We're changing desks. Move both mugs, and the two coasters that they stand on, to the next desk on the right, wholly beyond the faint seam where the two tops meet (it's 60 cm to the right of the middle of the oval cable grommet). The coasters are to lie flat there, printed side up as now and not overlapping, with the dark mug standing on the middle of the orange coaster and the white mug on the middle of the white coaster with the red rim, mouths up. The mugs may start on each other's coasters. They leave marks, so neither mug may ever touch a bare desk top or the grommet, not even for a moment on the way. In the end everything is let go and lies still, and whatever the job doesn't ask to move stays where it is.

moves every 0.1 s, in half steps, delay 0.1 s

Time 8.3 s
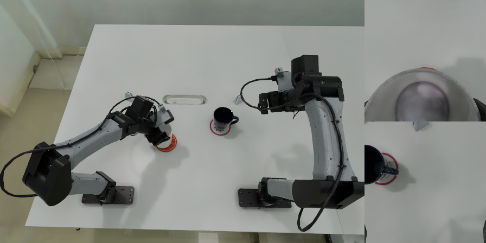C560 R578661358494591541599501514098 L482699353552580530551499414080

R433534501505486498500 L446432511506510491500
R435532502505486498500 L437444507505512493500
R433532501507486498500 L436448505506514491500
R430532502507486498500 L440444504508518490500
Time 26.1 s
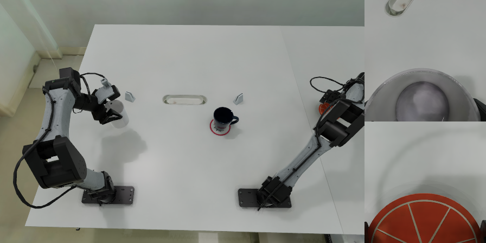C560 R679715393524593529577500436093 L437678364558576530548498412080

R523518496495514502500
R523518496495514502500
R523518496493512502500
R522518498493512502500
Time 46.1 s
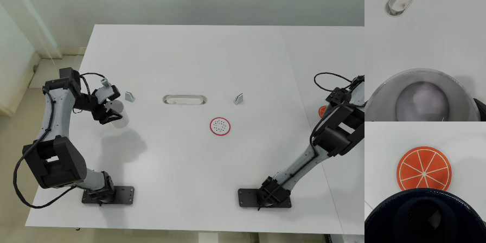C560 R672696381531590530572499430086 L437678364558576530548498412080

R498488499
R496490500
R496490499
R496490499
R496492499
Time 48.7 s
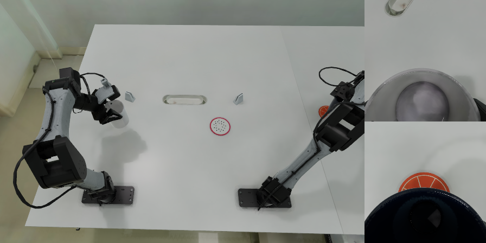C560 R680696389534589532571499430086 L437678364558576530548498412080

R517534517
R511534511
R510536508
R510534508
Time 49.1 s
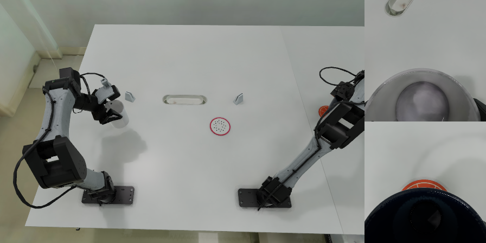C560 R682698391533589532571499430086 L437678364558576530548498412080

R507534509
R507532509
R507530509
R508538507
R508542507
R507542505
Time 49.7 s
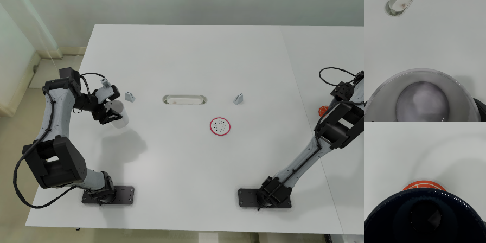C560 R682700391533589532571499430086 L437678364558576530548498412080

R506538507
R506534507
R508530507
R507526505
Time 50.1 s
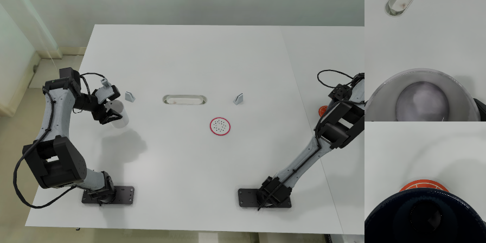C560 R682703391532589531571499430086 L437678364558576530548498412080

R506520507
R506516507
R504518506
R503518503499500502514
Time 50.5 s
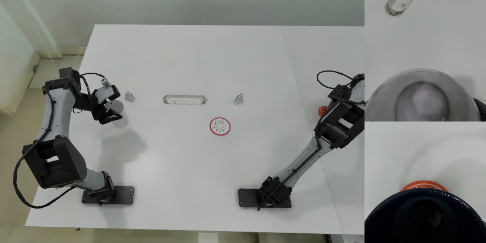C560 R682704392533589531571499430086 L437678364558576530548498412080

R503518503499500502513
R501518503499500502509
R498520499
R495522496496498505500
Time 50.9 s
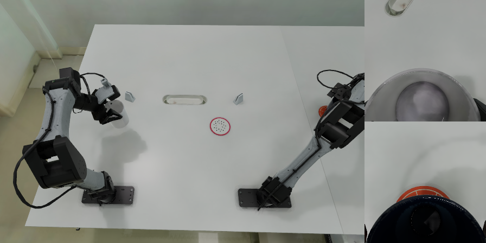C560 R683703393534588533571499429098 L437678364558576530548498412080

R493522495495498507500
R493514495
R493506497
R494500498
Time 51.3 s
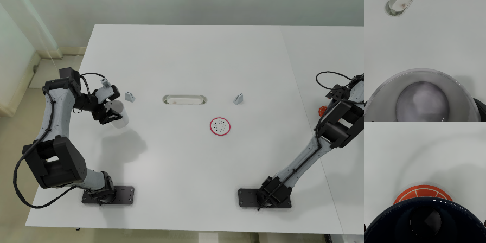C560 R683706393533589532571499430098 L437678364558576530548498412080

R494496498
R496496499
R499494502
R499494502
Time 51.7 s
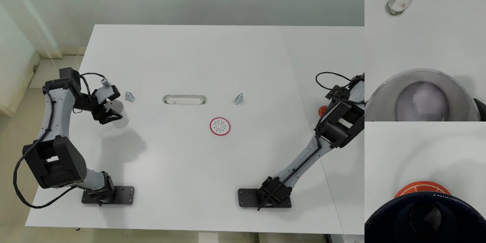C560 R683707392532590530571499430098 L437678364558576530548498412080

R501494503
hold
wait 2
R498476499
R495454496
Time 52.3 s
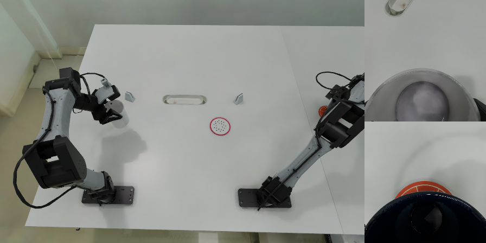C560 R682706392532590531571499430098 L437678364558576530548498412080

R494434493
R489428489
R474430485498498499500
R458436481497496501500
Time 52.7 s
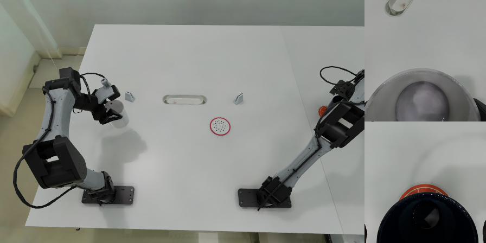C560 R683698393533589532571499430098 L437678364558576530548498412080

R434452476497488503500
R414454477498482499500
R399462484501476498500
R399468494504474495500
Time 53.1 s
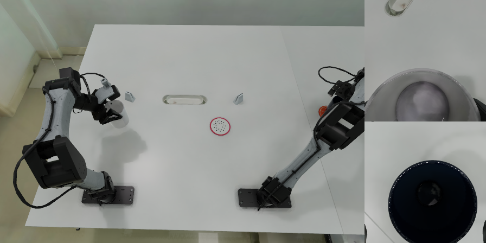C560 R674695388528591529574499433098 L437678364558576530548498412080

R407472502507474494500
R414476500507474492500
R416478499507476492500
R415478498507476492500
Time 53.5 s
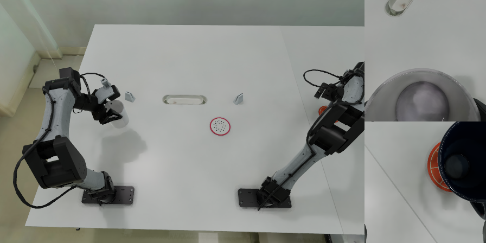C560 R659695386523592531583499444098 L437678364558576530548498412080

R413478498507476492500
R413480498509474495500
R411484497509474495500
R412486495509476495500
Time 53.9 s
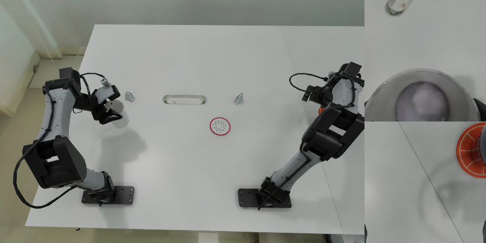C560 R645695385519592534589498454098 L437678364558576530548498412080

R410490494506476496500
R410492494506476496500
R412494493506476496500
R411498491506476496500
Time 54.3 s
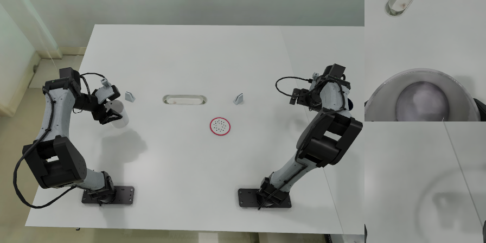C560 R630696383514592535594498466098 L437678364558576530548498412080

R411498491506476496500
R413500491508478497500
R413500491507478498500
R414502490505478498500
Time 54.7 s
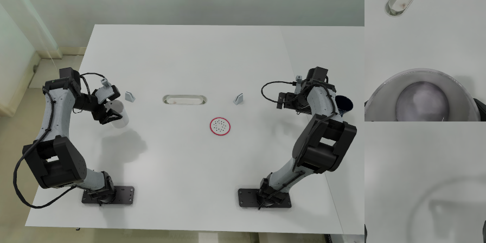C560 R616698381510593536598498479098 L437678364558576530548498412080

R414504490505478498500
R412506489505478498500
R415508488505480498500
R416508488504480500500
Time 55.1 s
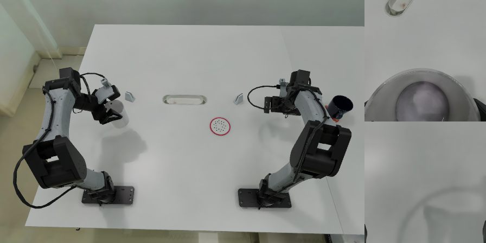C560 R601701380504593536600498493098 L437678364558576530548498412080

R419508487504482500500
R420510485504484500500
R418512485504484500500
R420512485505484498500
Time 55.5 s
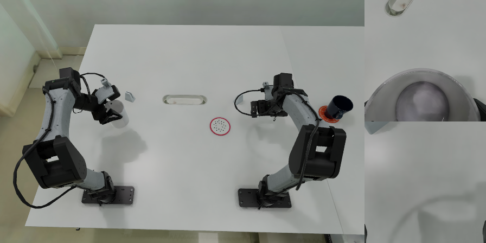C560 R587703378499593536600499507098 L437678364558576530548498412080

R421512488507484498500
R423512487507486498500
R425514488507486498500
R425514488505486498500
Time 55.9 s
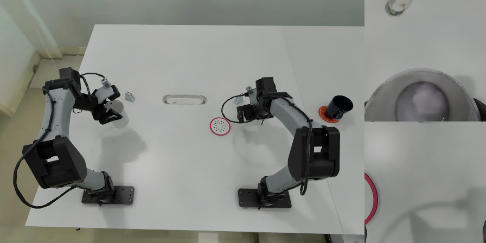C560 R572707376493594534598500520098 L437678364558576530548498412080

R425516490504486500500
R425520490504486500500
R454520491503494499500
R461526489501496498500
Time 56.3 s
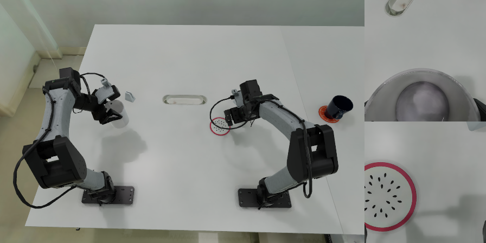C560 R559708374488593535595500532098 L437678364558576530548498412080

R465526490499496497500
R459526490499494497500
R470524490
R479518494501498498500
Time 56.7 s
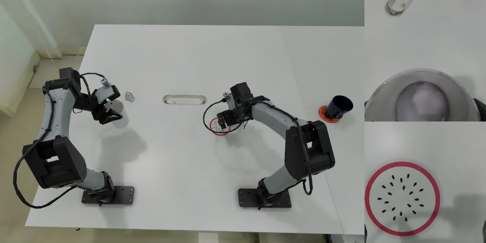C560 R552711373486593533593500537098 L437678364558576530548498412080

R483514495
R481516495501498496500
R483516493
R485516494501500496500
